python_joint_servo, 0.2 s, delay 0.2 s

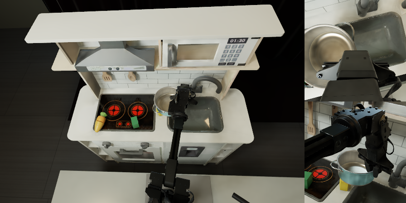R joints -13 1 -7 -2 76 4, 345 -86 188, 34 -11 -93, -30 -95 1, 8. Camera 0 -1 797, 50 5 -86, -1 -100 -7
arm.servo_j([-0.228, 0.024, -0.128, -0.041, 1.322, 0.078])
arm.gripper.move(0.008)

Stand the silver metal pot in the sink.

arm.servo_j([-0.522, 0.149, -0.098, 0.061, 1.183, -0.219])
arm.gripper.move(0.000)
